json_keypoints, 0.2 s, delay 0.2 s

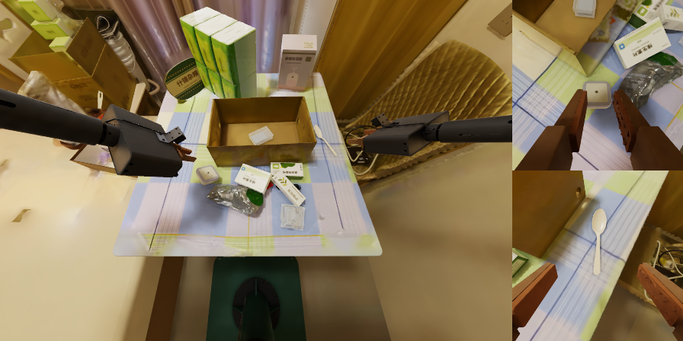R 621 -324 134, 54 31 -78, 50 -87 0, 62. L 536 173 171, 27 -42 -87, -81 -59 4, 19. Base. Head 0 66. Camera 346 -1 494, 41 0 -91, 0 -100 0
{"right": {"points": [556.8, -360.7, 228.1, 601.0, -288.0, 134.0, 642.0, -359.2, 134.2]}, "left": {"points": [504.0, 223.5, 275.0, 519.9, 161.5, 171.7, 551.9, 184.6, 170.2]}, "base": [0.0, 0.0, 0.000], "head": [0.000, 1.149]}

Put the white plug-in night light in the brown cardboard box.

{"right": {"points": [556.8, -360.7, 228.1, 601.0, -288.1, 134.1, 641.9, -359.0, 134.1]}, "left": {"points": [501.2, 225.4, 254.5, 496.9, 148.8, 151.6, 570.7, 202.4, 149.1]}, "base": [-0.2, 0.0, 0.001], "head": [0.000, 1.147]}
